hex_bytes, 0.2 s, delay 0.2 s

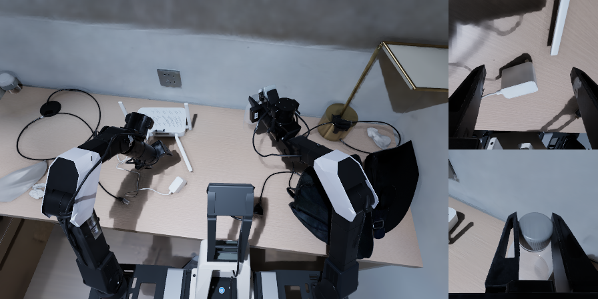R 119 694 577, -37 23 90, 93 0 38, 29. L -198 812 400, 29 93 21, 84 -36 41, 74. Camera 926, 2 88 48, 100 -2 0

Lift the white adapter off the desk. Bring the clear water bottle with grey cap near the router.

7C85DF8648EF7EB7D1DBA7797BA82B7B76B66AD36F
